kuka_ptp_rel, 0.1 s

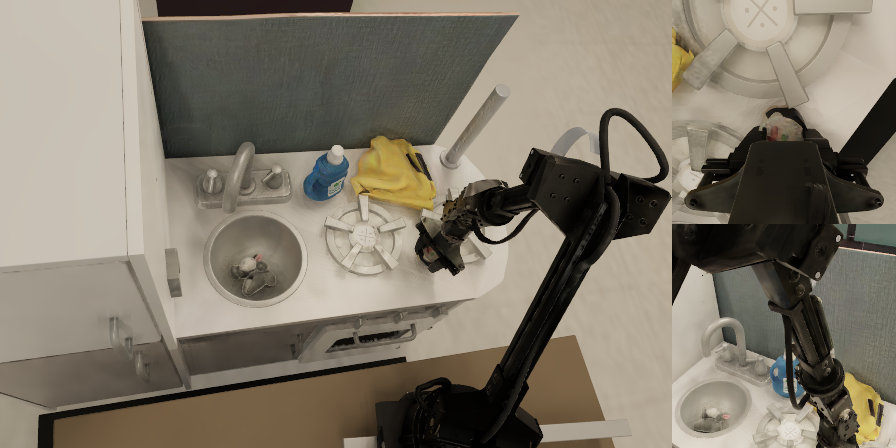R joints -16 40 30 3 21 41, 270 -77 34, -2 0 -100, -85 -52 2, 29. Camera -6 249 765, 40 -21 -89, -6 -98 21

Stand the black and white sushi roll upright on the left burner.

PTP_REL {A1 0.45, A2 -1.74, A3 -0.24, A4 -0.16, A5 2.03, A6 0.65}
GRIP(0.0)
